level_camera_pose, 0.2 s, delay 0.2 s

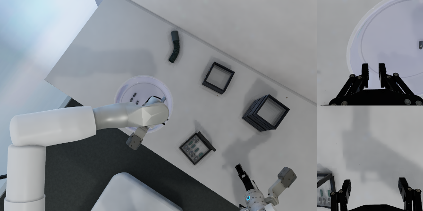R 310 1061 -109, 8 93 37, 63 24 -74, 72. L -5 1082 103, 4 100 5, -82 0 57, 16. Camera 1158, 0 99 13, 100 0 0
R578765223508593537563524426072 L499771276504600505418500557016

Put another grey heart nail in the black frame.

L488772284502600504414500551016
